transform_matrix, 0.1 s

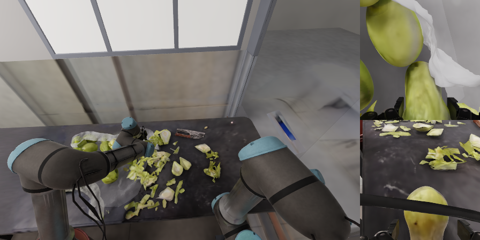R 283 -483 61, 23 60 -76, 93 -36 0, 87. L 644 169 46, 22 -9 -97, 90 -37 24, 68. Camera -44 -50 974, 70 -5 -71, -8 -100 -1
right matrix: 0.275 0.934 0.230 0.283 0.713 -0.358 0.603 -0.483 0.645 -0.002 -0.764 0.061; gripper: 0.087
left matrix: 0.385 0.896 0.222 0.644 0.923 -0.373 -0.094 0.169 -0.002 0.241 -0.971 0.046; gripper: 0.068

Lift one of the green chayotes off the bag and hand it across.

right matrix: 0.275 0.934 0.230 0.283 0.714 -0.358 0.602 -0.484 0.644 -0.001 -0.765 0.080; gripper: 0.088
left matrix: 0.385 0.895 0.224 0.640 0.923 -0.373 -0.095 0.170 -0.001 0.243 -0.970 0.060; gripper: 0.028
